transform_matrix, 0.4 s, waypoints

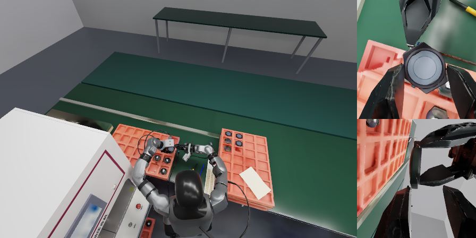R 372 52 183, 26 96 -11, -22 17 96, 33. L 362 88 175, 15 -59 -79, -98 0 -19, 44. Camera -128 67 1104, 63 -4 -78, -6 -100 0
right matrix: -0.939 -0.224 0.262 0.372 0.227 0.171 0.959 0.052 -0.259 0.960 -0.110 0.183; gripper: 0.033
left matrix: -0.112 -0.982 0.154 0.362 -0.809 0.000 -0.588 0.088 0.577 -0.191 -0.794 0.175; gripper: 0.044

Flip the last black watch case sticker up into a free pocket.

right matrix: -0.947 -0.224 0.230 0.366 0.199 0.152 0.968 0.059 -0.252 0.963 -0.099 0.184; gripper: 0.000
left matrix: -0.152 -0.975 0.160 0.364 -0.777 0.018 -0.629 0.079 0.611 -0.220 -0.761 0.190; gripper: 0.033
